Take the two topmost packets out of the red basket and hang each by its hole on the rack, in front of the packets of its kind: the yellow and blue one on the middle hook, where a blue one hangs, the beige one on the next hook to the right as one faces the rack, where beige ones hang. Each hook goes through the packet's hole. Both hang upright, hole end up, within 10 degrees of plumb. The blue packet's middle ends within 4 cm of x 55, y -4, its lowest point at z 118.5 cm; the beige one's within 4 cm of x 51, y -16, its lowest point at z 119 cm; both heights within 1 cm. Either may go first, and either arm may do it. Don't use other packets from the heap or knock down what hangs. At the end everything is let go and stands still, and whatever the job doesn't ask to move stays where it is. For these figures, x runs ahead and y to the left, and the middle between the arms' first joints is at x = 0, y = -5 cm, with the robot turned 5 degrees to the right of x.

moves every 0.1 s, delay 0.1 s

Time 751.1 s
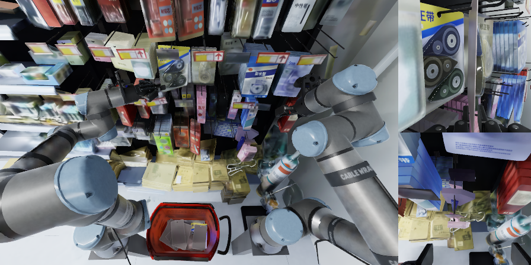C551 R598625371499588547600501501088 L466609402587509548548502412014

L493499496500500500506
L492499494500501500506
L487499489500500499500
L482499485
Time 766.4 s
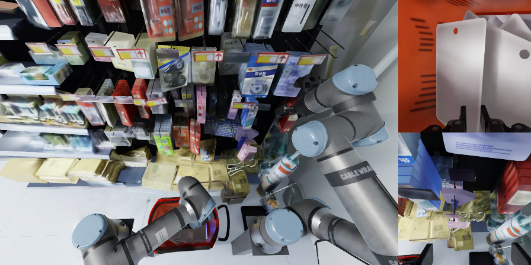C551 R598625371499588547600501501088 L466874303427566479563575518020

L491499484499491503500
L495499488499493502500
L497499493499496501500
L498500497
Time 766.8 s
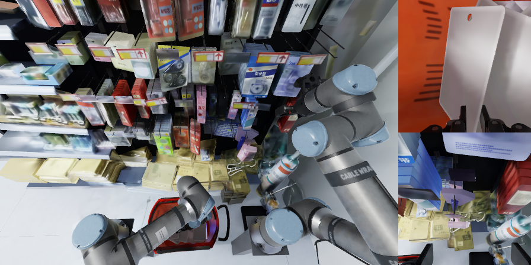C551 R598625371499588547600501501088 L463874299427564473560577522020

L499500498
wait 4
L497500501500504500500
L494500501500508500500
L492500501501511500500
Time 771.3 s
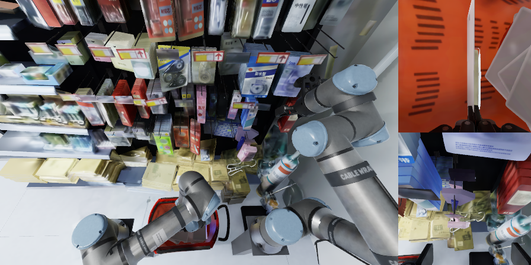C551 R598625371499588547600501501088 L456850297422560485559580512003

L509425501501504494497
L511409502501504493497
L512398505502506491497
L513392507502507489497
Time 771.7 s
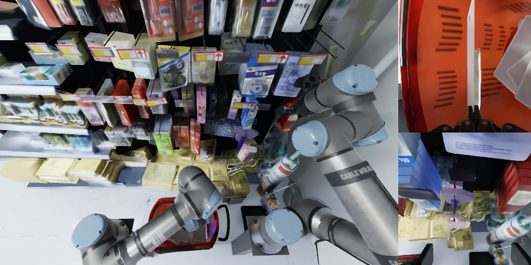C551 R598625371499588547600501501088 L459834298424564487563577511003

L515389516503511483497
L516387524504514479497
L518385533505518473497
L520383541506520469497
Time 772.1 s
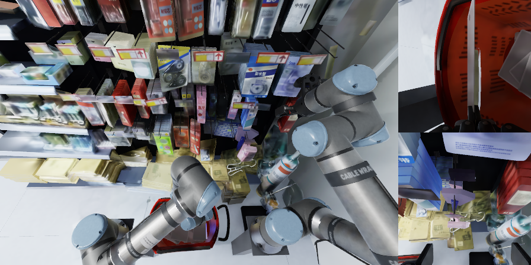C551 R598625371499588547600501501088 L463808302432573495573568507003

L521382545507522466497
L522381548507523464497
L522381550508524463497
L522381550508525462497
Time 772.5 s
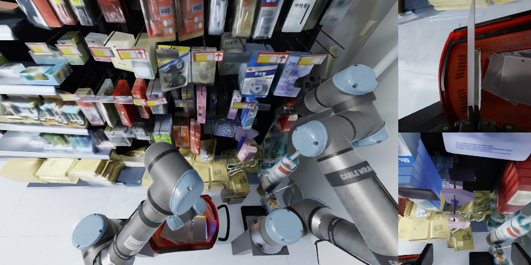C551 R598625371499588547600501501088 L468779313455589509589545496003

L522380550508525462497
L522380550508525462497
L523379550509525463497
L523379550509525463497
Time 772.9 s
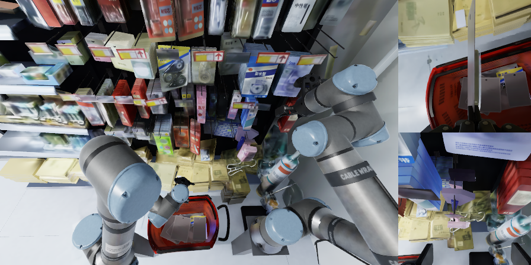C551 R598625371499588547600501501088 L473751325489597521597515479003

L523379550509525463497
L523379549509524463497
L523378549509524462497
L523378549509524462497
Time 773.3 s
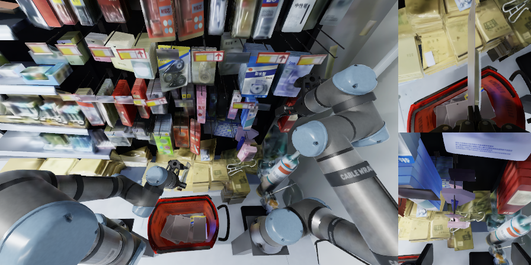C551 R598625371499588547600501501088 L479722338524593527591488460003

L523376549509524462497
L522375548509524462497
L518374544509523463497
L515373540508522464497
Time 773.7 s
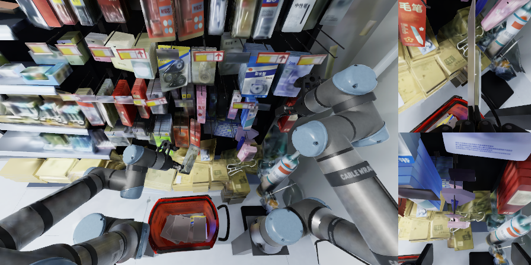C551 R598625371499588547600501501088 L484693350557579524573465442003

L510373534508521465497
L507373530507520466497
L504373526507519467497
L502373524507518468497
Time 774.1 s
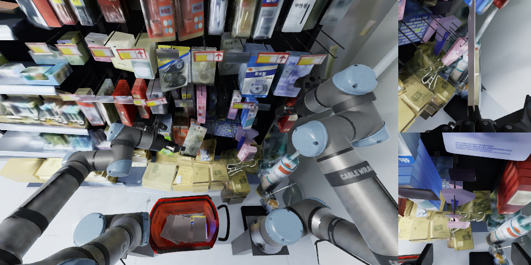C551 R598625371499588547600501501088 L487664358580557516549452427003

L501374524507518469497
L501379523506517470497
L500405519505513476497
L500409521504512478497
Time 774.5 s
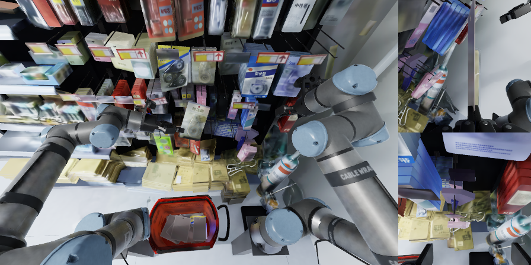C551 R598625371499588547600501501088 L488636363593536505525447419003

L500410524504511479497
L499419527503509482497
L499428528503507486497
L499445525502505490497
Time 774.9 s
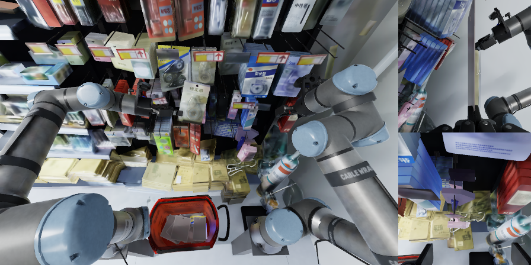C551 R598625371499588547600501501088 L487615369598520496507448415003

L499459520501504493497
L500474514501502495497
L500485508500502497497
L500492505
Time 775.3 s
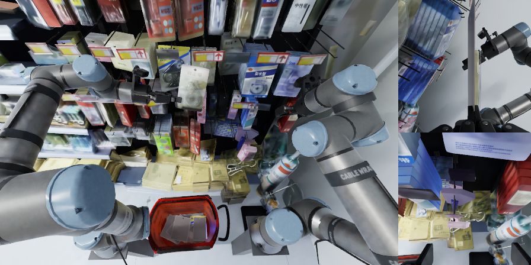C551 R598625371499588547600501501088 L487604374599513493501449414003

L500496502
L501499501
hold
hold
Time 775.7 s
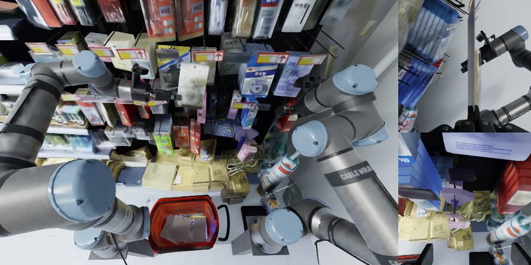C551 R598625371499588547600501501088 L487603374599512492500449414003

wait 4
L505499501
L511499502501499500497
L520498503
L527497504
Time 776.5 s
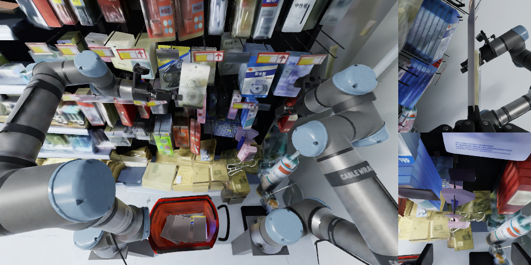C551 R598625371499588547600501501088 L488603375599512492499449414003

L526494505
L522490506
L516489506
L511488506
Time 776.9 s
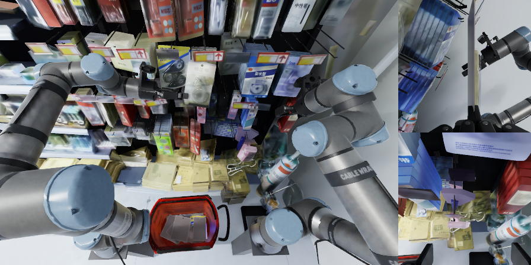C551 R598625371499588547600501501088 L494602376599512493500449414003

L506492507
L503495506
L503500507500497500497
L503503507500495500497
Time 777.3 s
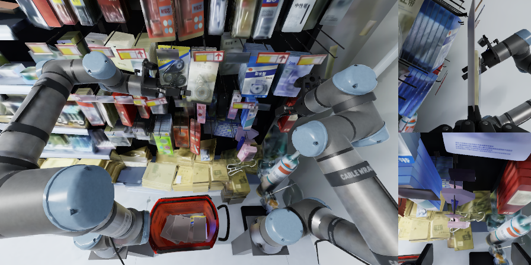C551 R598625371499588547600501501088 L496600378599512493500449414003

L502503509501494502497
L500503511502494505497
L500502510503493506497
L501501508504492506497
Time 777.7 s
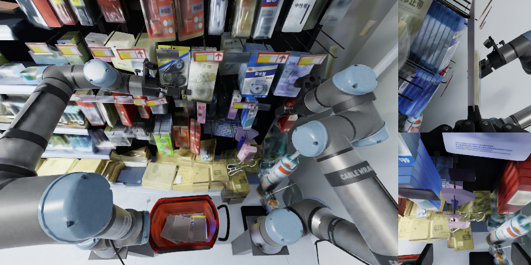C551 R598625371499588547600501501088 L496601380599514497505450414003

L503502506505491505497
L505503505506489504497
L507504505507489502497
L508504505508488501497
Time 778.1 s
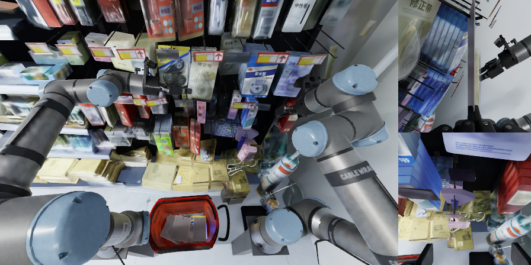C551 R598625371499588547600501501088 L497601383598518505513454412003

L508505506509488500497
L509505507510488500497
L508506511514485501497
L507508516518483502497
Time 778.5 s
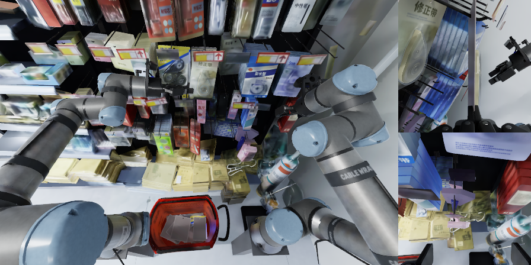C551 R598625371499588547600501501088 L498602385597519514521459411003

L508509521523481501497
L508511526528480500497
L508510531532480498497
L507510535535480497497
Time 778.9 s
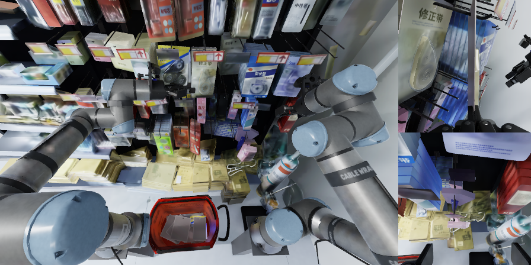C551 R598625371499588547600501501088 L500604389594519528532472410003

L506508532533484496497
L505506528530487496497
L503504519522492497497
L502503512514495498497
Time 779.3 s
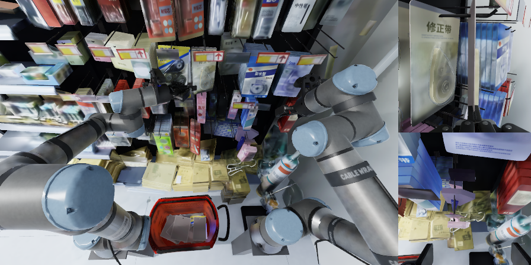C551 R598625371499588547600501501088 L501606396590508544544495410003

L501501506508498499497
L500500503504499499497
hold
hold
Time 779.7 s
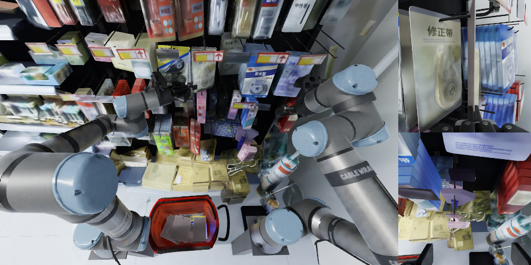C551 R598625371499588547600501501088 L501607398588503547547503412003

hold
hold
hold
hold
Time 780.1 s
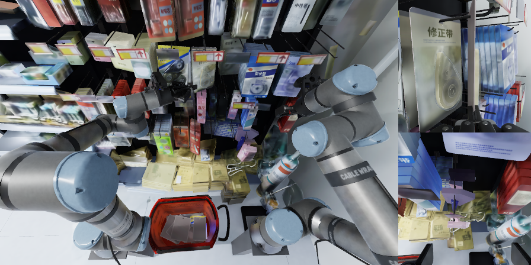C551 R598625371499588547600501501088 L501607398588503547547503412003

L500500500500500500514
L500500500500500500511
L500500500500500500511
L500500500500500500511
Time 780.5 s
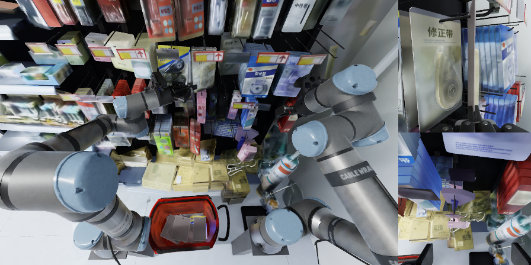C551 R598625371499588547600501501088 L501607398588503547547503412007

hold
hold
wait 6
L498500499500500500506
L495500498500500500506
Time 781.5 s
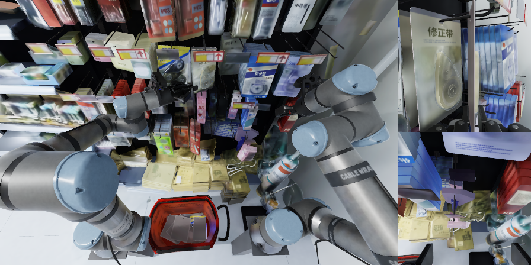C551 R598625371499588547600501501088 L501607398588503547547503412014

L493500497500500500506
L492500495500500500506
L488500492
L484500490
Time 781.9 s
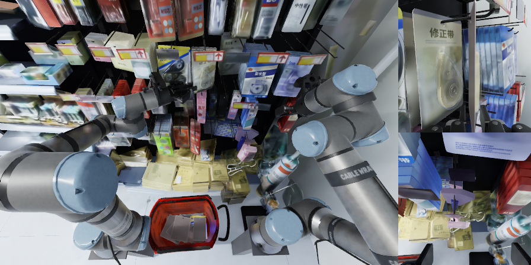C551 R598625371499588547600501501088 L500606398588503547547503412020

L481501480
L480502472
L482504458
L485506446
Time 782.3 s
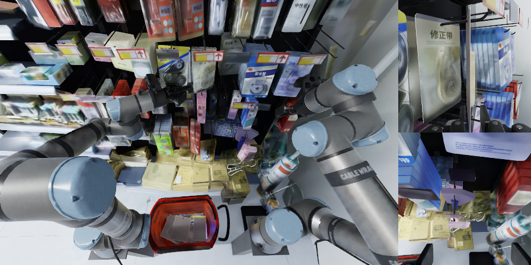C551 R598625371499588547600501501088 L496606394588503547547503412020

L489507441
L493507438
L495507448
L497506458
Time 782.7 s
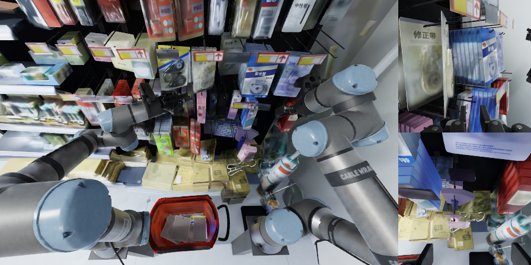C551 R598625371499588547600501501088 L493607380588503547547503412020

L498504472
L499503483
L500502491
L500502495
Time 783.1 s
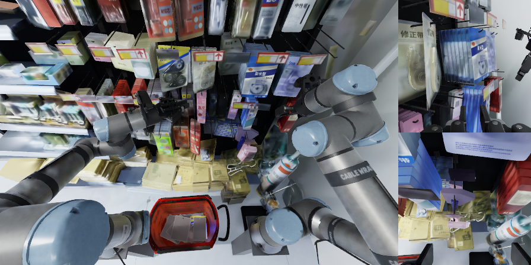C551 R598625371499588547600501501088 L493608373588503547547503412020

L500501497
L500501498
hold
hold
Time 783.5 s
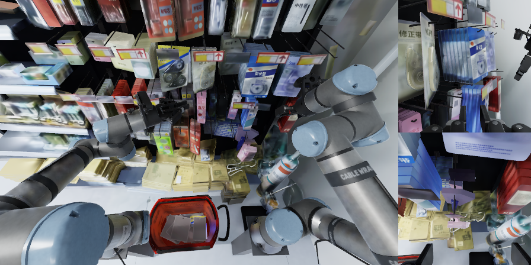C551 R598625371499588547600501501088 L493609372588503547547503412020

hold
hold
hold
hold
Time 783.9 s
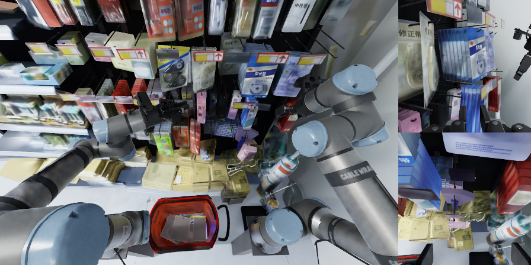C551 R598625371499588547600501501088 L493609371588503547547503412020

hold
hold
hold
hold
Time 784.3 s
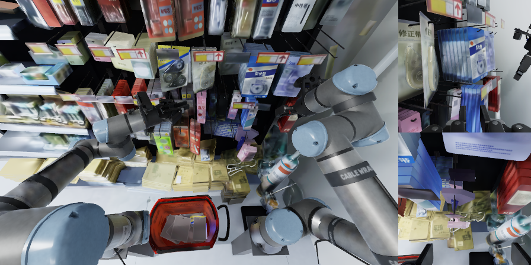C551 R598625371499588547600501501088 L493609371588503547547503412020

hold
hold
hold
hold
